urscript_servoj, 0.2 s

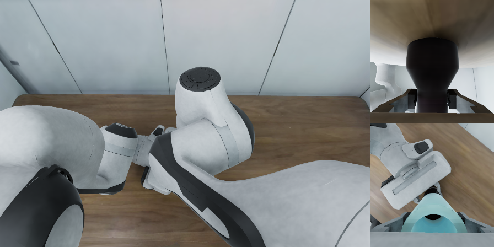R joints 20 -6 8 -134 1 128 32, 432 -17 166, 0 0 -100, 65 -76 0, 63. L joints -9 22 1 -130 -80 96 18, 434 -8 70, -24 -96 -18, 97 -24 0, 43. Camera 149 0 747, 54 2 -84, 2 -100 -1
servoj([0.3515, -0.1028, 0.1368, -2.3400, 0.0236, 2.2334, 0.5592]) # right
rq_move(49) # right
servoj([-0.1600, 0.3859, 0.0157, -2.2767, -1.4006, 1.6734, 0.3119]) # left
rq_move(113) # left

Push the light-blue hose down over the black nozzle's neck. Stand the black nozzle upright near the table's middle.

servoj([0.3516, -0.0860, 0.1375, -2.3722, 0.0216, 2.2948, 0.5600]) # right
rq_move(82) # right
servoj([-0.1594, 0.3883, 0.0164, -2.2790, -1.4020, 1.6750, 0.3144]) # left
rq_move(147) # left
